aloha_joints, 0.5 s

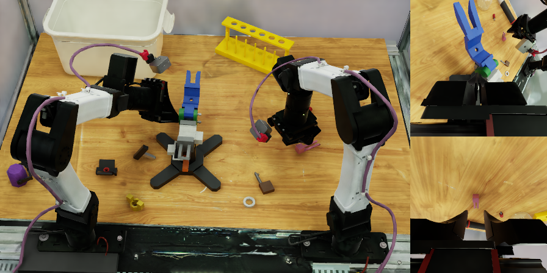R joints 21 99 65 -56 0 -99, 297 -227 64, 1 1 -100, 87 50 1, 38. L joints -18 79 43 -2 36 -5, 297 102 132, 42 -75 -51, -61 -65 45, 0. Camera -668 0 1199, 64 2 -77, 3 -100 0
[-0.311, 1.387, 0.743, -0.039, 0.636, -0.093, 0.00, 0.370, 1.722, 1.142, -0.984, -0.002, -1.730, 0.43]

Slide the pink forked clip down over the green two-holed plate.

[-0.314, 1.379, 0.752, -0.028, 0.652, -0.090, 0.00, 0.365, 1.786, 1.075, -0.864, -0.005, -1.721, 0.44]
